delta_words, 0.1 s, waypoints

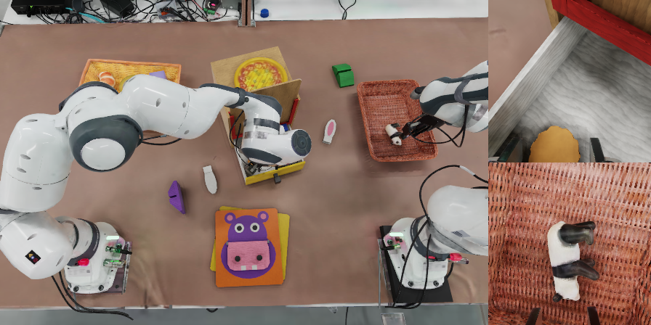R 584 940 459, -13 99 -4, 96 14 26, 38. L 27 1002 388, -35 91 22, 62 5 78, 56. Camera 1034, -1 94 35, 100 1 0

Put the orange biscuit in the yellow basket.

R tipaway 0 open 2 L right 1 down 3 near 1 tipaway 0 close 55
